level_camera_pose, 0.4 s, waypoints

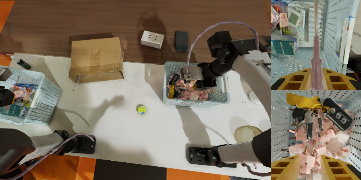R 228 589 223, -26 96 -3, -4 2 100, 26. L -482 494 136, 4 100 8, 99 -3 -13, 12. Camera 719, -4 95 32, 100 4 0
R557647306474596497496502600026 L379623284504600508599497487012

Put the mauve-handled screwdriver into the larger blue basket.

R557647306473596497496502600025 L375649287511599504598489483000
